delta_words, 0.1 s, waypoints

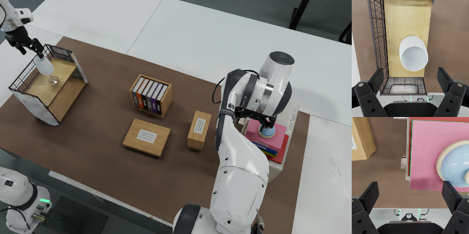R 279 867 461, -4 100 -8, 92 1 -38, 87. L -634 845 806, 4 100 -1, 95 -4 -30, 87. Camera 1189, 0 87 50, 100 0 0

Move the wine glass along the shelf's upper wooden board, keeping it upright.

L right 12 down 29 away 9 tipaway 1 ccw 2 tipleft 2
